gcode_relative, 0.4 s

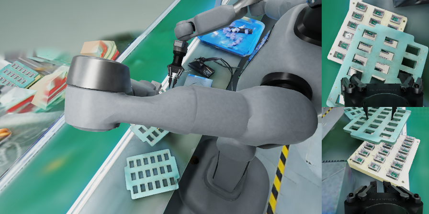R 399 -113 45, -14 69 -71, 98 18 -3, 15. L 361 116 71, 3 -25 -97, -100 -7 -1, 83. Camera 97 509 904, 28 -47 -84, -86 -51 0

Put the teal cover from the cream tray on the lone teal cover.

T1 G91 G1 X1.0 Y-0.6 Z3.1 A-5.2 B1.7 C-6.6 S16.0
T2 G91 G1 X-18.9 Y37.9 Z4.2 A0.1 B0.1 C0.1 S61.1
